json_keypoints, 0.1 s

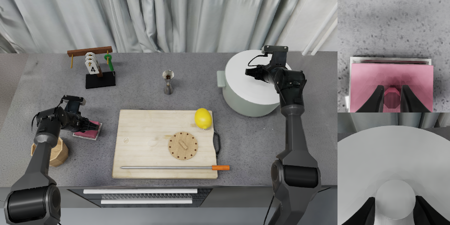R 558 -338 180, 71 -5 -70, -8 -100 -1, 37. L 404 328 49, 35 -7 -93, -21 -98 0, 14. Camera 3 -2 870, 48 1 -87, 0 -100 -1
{"right": {"points": [472.1, -331.8, 263.6, 560.0, -309.7, 179.9, 555.3, -366.7, 179.4]}, "left": {"points": [361.4, 336.5, 161.5, 400.1, 311.1, 49.5, 407.0, 344.3, 49.5]}}

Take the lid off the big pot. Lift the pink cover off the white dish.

{"right": {"points": [472.0, -331.7, 272.3, 559.3, -317.0, 188.6, 555.7, -359.3, 188.2]}, "left": {"points": [362.1, 344.3, 180.5, 402.3, 323.3, 68.5, 406.9, 351.0, 68.5]}}
